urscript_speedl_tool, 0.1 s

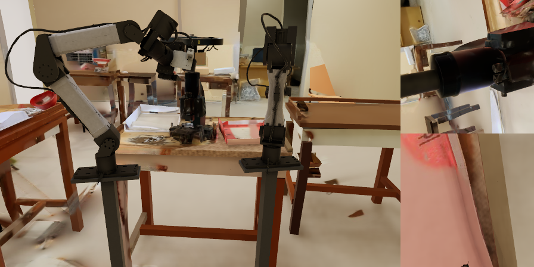R 331 279 1183, 8 96 26, 96 0 -29, 0. L -70 89 1015, 43 42 80, -23 91 -36, 83. Camera 413, 0 31 95, 100 0 0

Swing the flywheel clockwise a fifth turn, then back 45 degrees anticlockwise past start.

speedl(in_tool([0.000, 0.000, 0.000, 0.00, 0.00, 0.00]), a=5) # right
rq_move(255) # right
speedl(in_tool([0.002, 0.002, 0.003, -0.01, -0.01, 0.04]), a=5) # left
rq_move(26) # left
